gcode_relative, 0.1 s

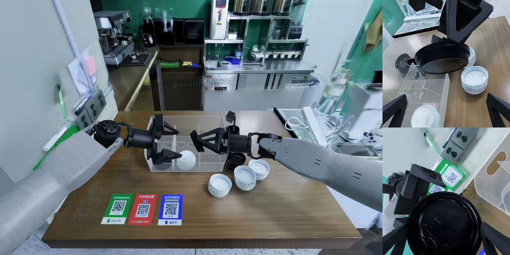R 643 22 233, 21 98 -6, 60 -18 -78, 80. L 628 105 233, 24 -90 -37, -95 -13 -29, 89. Base. Camera 155 60 635, 81 0 -58, 0 -100 0

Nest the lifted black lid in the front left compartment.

T1 G91 G1 X-3.9 Y6.0 Z4.4 A4.0 B0.4 C0.0 S75.6
T2 G91 G1 X-5.3 Y-2.3 Z2.7 A-3.9 B-1.0 C-0.9 S90.0
